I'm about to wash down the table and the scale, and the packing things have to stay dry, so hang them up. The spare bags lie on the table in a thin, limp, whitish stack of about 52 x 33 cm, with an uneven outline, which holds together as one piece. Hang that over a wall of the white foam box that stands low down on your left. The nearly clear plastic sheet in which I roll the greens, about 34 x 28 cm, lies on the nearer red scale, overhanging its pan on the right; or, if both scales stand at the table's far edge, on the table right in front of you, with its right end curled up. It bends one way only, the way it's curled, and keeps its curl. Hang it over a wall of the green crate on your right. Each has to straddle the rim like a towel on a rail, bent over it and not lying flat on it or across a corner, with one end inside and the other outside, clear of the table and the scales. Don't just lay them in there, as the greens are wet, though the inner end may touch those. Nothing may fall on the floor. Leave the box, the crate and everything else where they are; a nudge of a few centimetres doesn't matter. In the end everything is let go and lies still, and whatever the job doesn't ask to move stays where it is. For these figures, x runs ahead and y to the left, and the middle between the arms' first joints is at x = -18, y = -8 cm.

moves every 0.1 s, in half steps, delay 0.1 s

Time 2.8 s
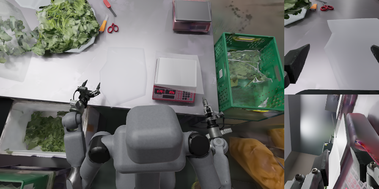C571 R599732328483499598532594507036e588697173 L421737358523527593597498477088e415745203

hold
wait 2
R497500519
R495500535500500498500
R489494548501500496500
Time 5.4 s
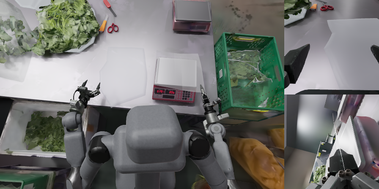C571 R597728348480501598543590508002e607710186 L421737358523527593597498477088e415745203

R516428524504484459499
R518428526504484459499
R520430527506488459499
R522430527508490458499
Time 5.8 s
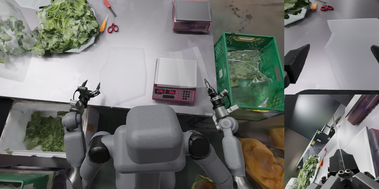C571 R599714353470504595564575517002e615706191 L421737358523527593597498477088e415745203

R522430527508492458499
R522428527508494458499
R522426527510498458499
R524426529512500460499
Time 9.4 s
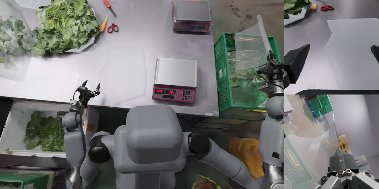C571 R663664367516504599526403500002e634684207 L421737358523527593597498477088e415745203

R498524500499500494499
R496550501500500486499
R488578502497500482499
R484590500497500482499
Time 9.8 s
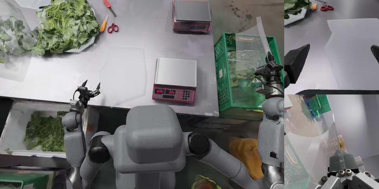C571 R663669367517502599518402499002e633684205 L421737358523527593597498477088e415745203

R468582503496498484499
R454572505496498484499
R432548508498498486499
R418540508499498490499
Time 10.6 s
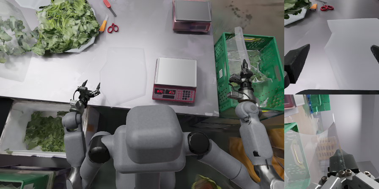C571 R643689369518500598497400500002e632681204 L421737358523527593597498477088e415745203

R424556509499496492499
R424566509499496492499
R434582507497498492499
R442588506497498492499
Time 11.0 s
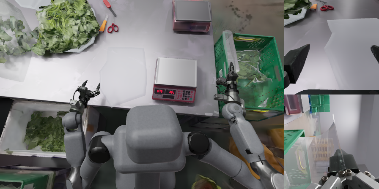C571 R631699370518498598489401500002e635682209 L421737358523527593597498477088e415745203

R456594504497498494499e524512543
R466594503497498494499e522518543
R484592502497498496499
R492590503495498497499
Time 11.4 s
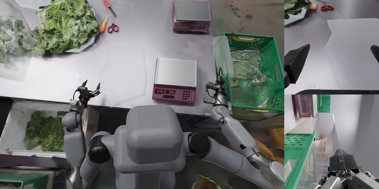C571 R624715371517497599484401500002e640683218 L421737358523527593597498477088e415745203

R502594502495500495499
R506592501497500494499
R506584499
R506574499495500497499
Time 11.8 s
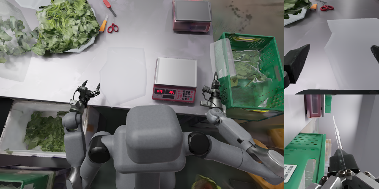C571 R625731371517497599480402500002e644684227 L421737358523527593597498477088e415745203

R502542502e505514518
R500518502e500512502
hold
hold
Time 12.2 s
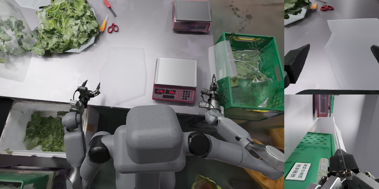C571 R625739371517498599479402502002e645686231 L421737358523527593597498477088e415745203

hold
R500508500493500507515
R500516498488500512515
R499518496484498512531
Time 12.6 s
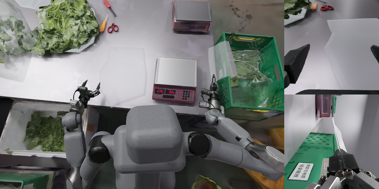C571 R626740371517502599482402505007e644686230 L421737358523527593597498477088e415745203

R499518494484498512523
R499512490486498516525
R492512487489498520515
R482506472496494527509
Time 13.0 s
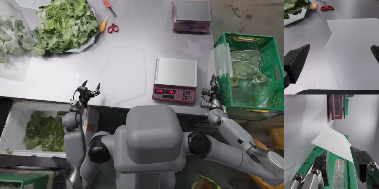C571 R625744369514515598492402516039e642684224 L421737358523527593597498477088e415745203

R470502460501492534500e473506439
R473498453501492536500e468504432
R473494455501492538500
R481466464501494538500
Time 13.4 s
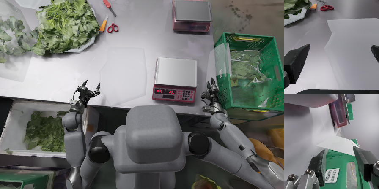C571 R620744362504518598515403517044e637685213 L421737358523527593597498477088e415745203

R486446470501494538500
R491412479501494536500
R498402484499496536500
R507386491497498535500
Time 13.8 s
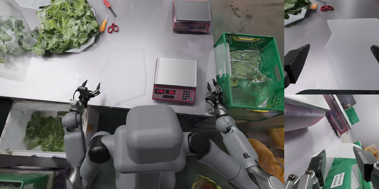C571 R617734357494518598542411519044e629683201 L421737358523527593597498477088e415745203

R513388494492500531500
R524384499488502526500e471504468
R533386501481504523500e486512486
R541378506481506521500
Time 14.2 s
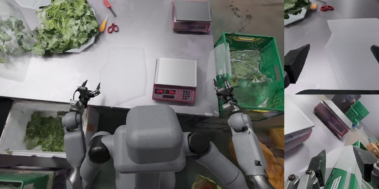C571 R620714355489526596563427527044e623680194 L421737358523527593597498477088e415745203

R548380509479508519500
R538402509482506515500
R529422508487504510500e531506534
R517460506495502505500e519514521
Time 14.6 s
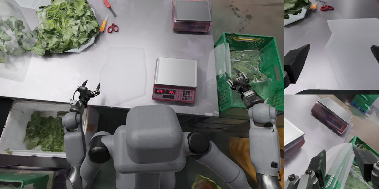C571 R627695356489539591574442534044e626680197 L421737358523527593597498477088e415745203

R505476505
R498496502
hold
hold
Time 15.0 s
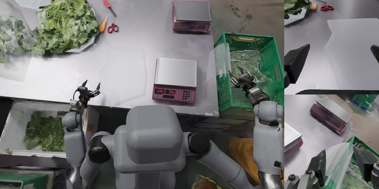C571 R629691356489540591575443534044e628681199 L421737358523527593597498477088e415745203

L502500502e496498501
L507496503500504502500e488496504
L515494506500508502500e475490508
L522490509499510504500e462484514
L528488512499514506500e450476519
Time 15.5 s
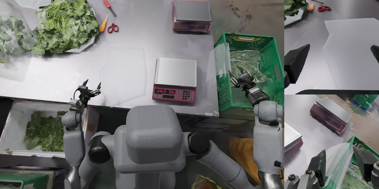C571 R629691357489540591575443534044e628681199 L423736359526528593596499474088e411743204

L536486513497518507500e441470525
L540486514497520508500e432462530
L546486514495522511500e426452535
L552488511495526511500e421444542
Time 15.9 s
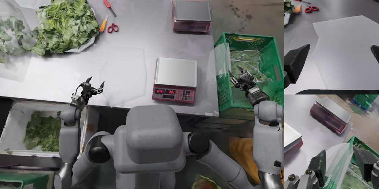C571 R629691357489540591575443534044e628681199 L431734361536531588592504461088e399736210

L556490510494526513500e420434550
L560492508492528513500e419426556
L561494503490530516500e422414564
L561500499488530518500e427404569
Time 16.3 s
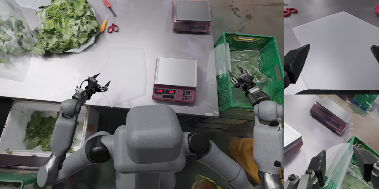C571 R629691357489540591575443534044e628681199 L443731363549539578582509444088e383722220

L562504495486530518500e434396576
L563508491484530518500e445388581
L559514487485528520500e456380585
L554518482483528523500e468372587
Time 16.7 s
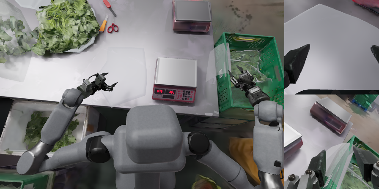C571 R629691357489540591575443534044e628681199 L456732361558553561567512426088e371700236

L551522478481526525500e483368591
L545526475481524525500e497366593
L540530472480524527500e513366593
L531528473482522529500e529364591
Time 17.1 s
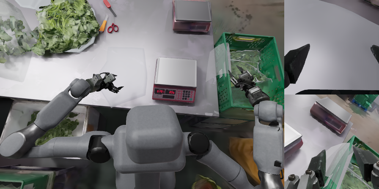C571 R629691357489540591575443534044e628681199 L467737356558570542550510414088e368674254

L529528474482520529500e545368588
L522532471482516529500e558374583
L514530474482514529500e572380579
L508530475482514531500e583388573
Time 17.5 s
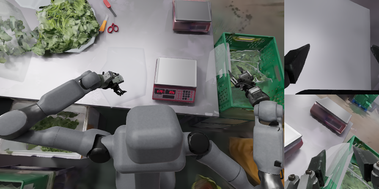C571 R629691357489540591575443534044e628681199 L472743349547585524536506407088e378648271

L504528475484512531500e593398567
L501528476486510530500e599408558
L497528478488508530500e604418552
L495524480490506528500e608428545
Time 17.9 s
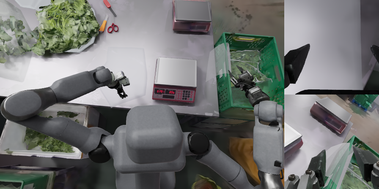C571 R629691357489540591575443534044e628681199 L473749343529595510527502404088e396628285

L491522483490506526500e606440537
L490520487492506525500e604450532
L490518489494504525500e599460526
L490514489495502523500e592466519
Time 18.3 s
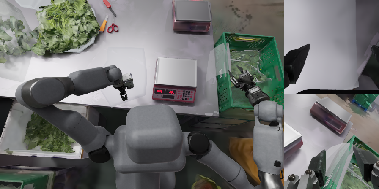C571 R629691357489540591575443534044e628681199 L472753339512599502523499403088e417616292

L487512492497502521500e583474512
L487510496498502516500e574480510
L490508497498502514500e564486507
L492506499498500512500e551490505
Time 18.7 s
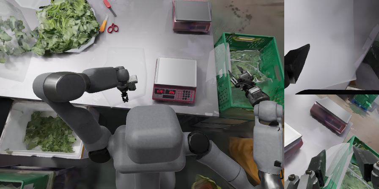C571 R629691357489540591575443534044e628681199 L471756337499600499521499402088e433611295

L494504499499500508500e537494503
L496502499e520496501
L498500500e508498499
hold
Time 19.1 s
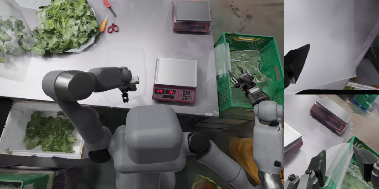C571 R629691357489540591575443534044e628681199 L470757336494600498521499402088e440610296

hold
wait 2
L500506500500498500471
L499512496500498500471
L499516492498498500478
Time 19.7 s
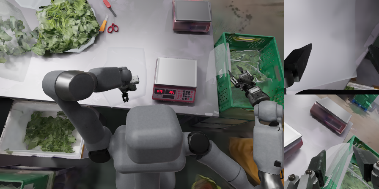C571 R629691357489540591575443534044e628681199 L470757337494600499522500402075e440610296

L501516490498496500493
L501516492
L499516492
L499518490498498502500
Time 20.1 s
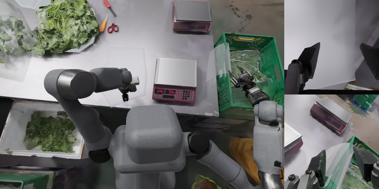C571 R629691357489540591575443534044e628681199 L470760336494600498524500403061e441611298

L501518490500496500500
L499518490e490512516
L501516490498496500500e488512516
L501516494
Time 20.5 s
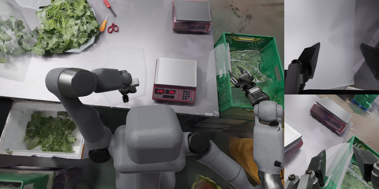C571 R629691357489540591575443534044e628681199 L469763335494600499526500403061e440612300

L501516496
L500514500
L500516498
L500516500
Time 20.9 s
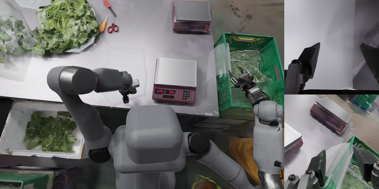C571 R629691357489540591575443534044e628681199 L470765334493600498527500404061e440614302

L500516498
L500500500
L500500500
L500498500
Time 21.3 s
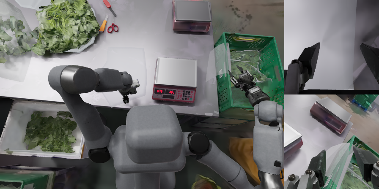C571 R629691357489540591575443534044e628681199 L469766334493600498527500404061e440614304

hold
L500500500500500500460
L500500500500500500460
L499502496500500500460
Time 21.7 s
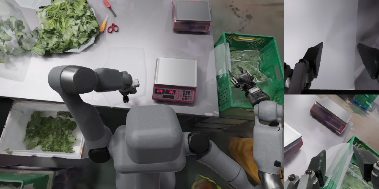C571 R629691357489540591575443534044e628681199 L469766335493600499527500404043e440614303

L499504494498500500466
L501502494498500500478
L500502498500500500490
L500500502
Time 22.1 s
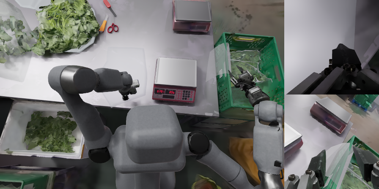C571 R629691357489540591575443534044e628681199 L469766334493600498527500404000e440614303

hold
hold
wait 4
L500498500508500503530
L500496498519500503530
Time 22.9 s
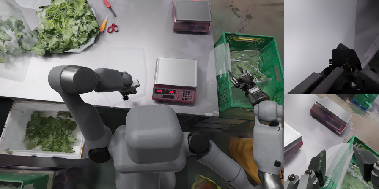C571 R629691357489540591575443534044e628681199 L469766335493600499527501404002e441614303

L501496492512502502540
L500500488500502502539
L501506494498500500529e489508510
L501510492498500500516e486512512
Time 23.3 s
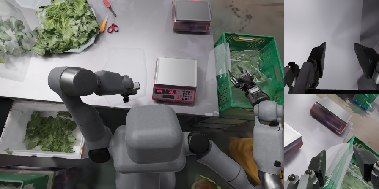C571 R629691357489540591575443534044e628681199 L470766335491599507526509404049e441613301

L501510490498500498505
L500506488
L500506488
L500506488
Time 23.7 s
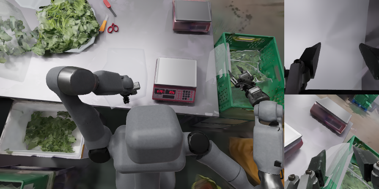C571 R629691357489540591575443534044e628681199 L469766336491599508527510404058e439614302

L500506488
L500506488
L500506488
L500506488
L500506488
L500506488
L500506488
L500506488
L500506488
L502502488
L502502488
L500502488
L500502488
L500500488
L500502488
L501502490
L501502490
L501502490
L499504492
L499504492
L499504492
L499504492
L499504492
L499506492
L499506492
L499506492
L499504492
L499504492
L499504492
L499494492500498502500
L499484492501494504500
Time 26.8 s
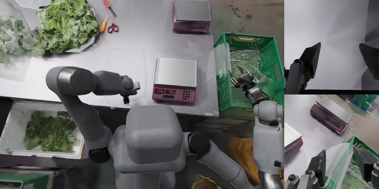C571 R629691357489540591575443534044e628681199 L470766335492599507527509404058e439613302

L502486484
L506492483
L504500475
L504504475
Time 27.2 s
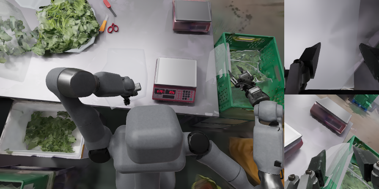C571 R629691357489540591575443534044e628681199 L470764332490599507529510405058e441612300

L504512483
L501518492
L499514496
L499508496
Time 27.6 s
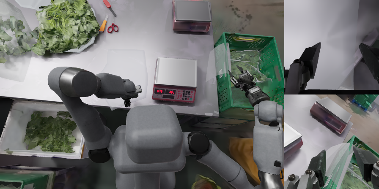C571 R629691357489540591575443534044e628681199 L471766330490599507529510405059e442612301

L499506496
L499504496e490504503
L499504496e490504503
L499504496
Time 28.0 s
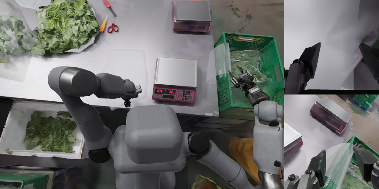C571 R629691357489540591575443534044e628681199 L471766330490599508529510405059e441613301

L499504496
L499504496
L499504496
L499504496
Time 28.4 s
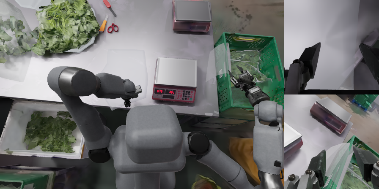C571 R629691357489540591575443534044e628681199 L471766330490599508529510405059e441613301

L499502496
L499502496
L499502496
L499502496
L499496496
L499494496
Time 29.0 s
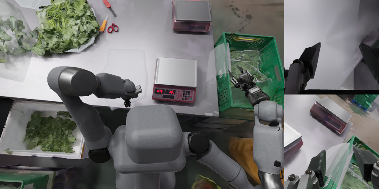C571 R629691357489540591575443534044e628681199 L471766330490599507529510405059e441613301

L499496496
L500502498
L500506498
L500506498
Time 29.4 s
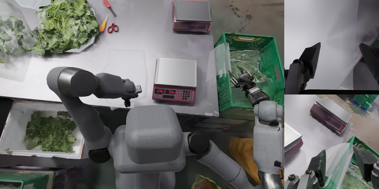C571 R629691357489540591575443534044e628681199 L471766330490599507529510405059e441613301

L500504498
hold
hold
hold
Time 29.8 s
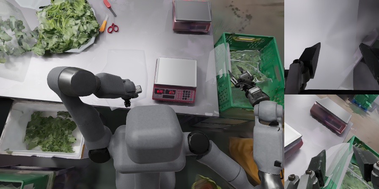C571 R629691357489540591575443534044e628681199 L471766330490599507529510405059e441613301

L500502498
hold
L500500498
hold
L500502498495500497500
L500504498489500495500
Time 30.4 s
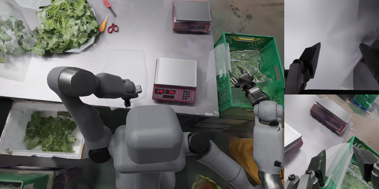C571 R629691357489540591575443534044e628681199 L471766330490599507529509405059e440613302

L498508498487500496500
L498510498487500496500
L498508498492500497500
L498504498e507500503
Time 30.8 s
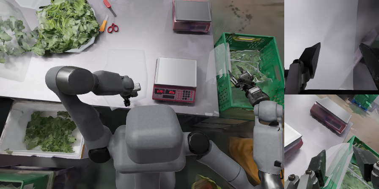C571 R629691357489540591575443534044e628681199 L471767330493600500529502404059e438614303

L498500498498500500483e508496499
L498496498500500500483
L498498498500500500485
L497500496500500500492
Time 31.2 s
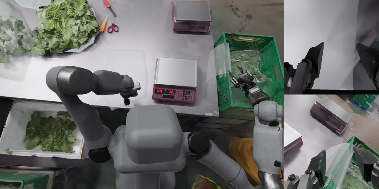C571 R629691357489540591575443534044e628681199 L471766330493600499529501404047e439614303

L497502496
L499502496
L499502496
L497502496
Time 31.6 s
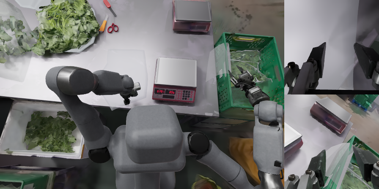C571 R629691357489540591575443534044e628681199 L471766330493600499529502404043e439614303

L497500496498502500482
L499502496498502500482
L499502496498500500470
L499504496498500500478
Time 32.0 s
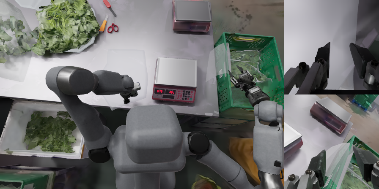C571 R629691357489540591575443534044e628681199 L471766330493600499529501404026e439614303

L497504496498500500477
L498504498500500500487
L498502500500500500495
hold
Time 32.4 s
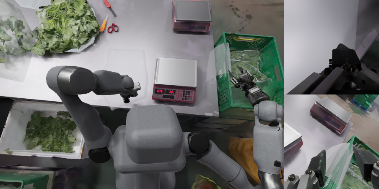C571 R629691357489540591575443534044e628681199 L471767330493600499529501404000e439614303

hold
L500504498
L500506498
L500508500
